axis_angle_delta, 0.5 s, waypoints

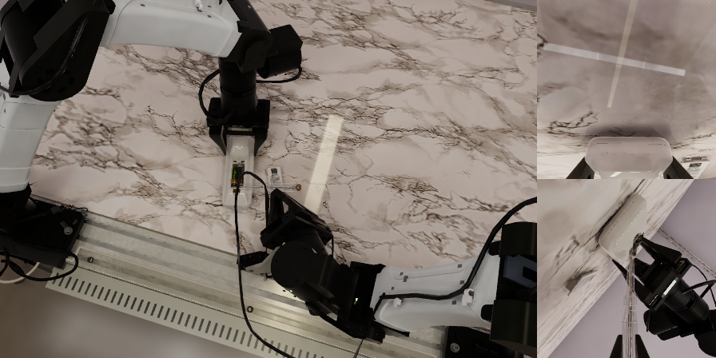R 138 -1 74, 76 56 -32, -15 64 75, 10. L 231 94 15, -33 -10 -94, 24 -97 1, 51. Camera -101 -39 701, 39 9 -92, 28 -96 2

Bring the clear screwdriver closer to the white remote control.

right position: -0.9 0.1 -0.7; rotation: 0.73 0.45 0.51 6.2; gripper: 0.0
left position: -0.4 0.6 -0.5; rotation: 0.70 0.36 -0.61 2.5; gripper: 3.0
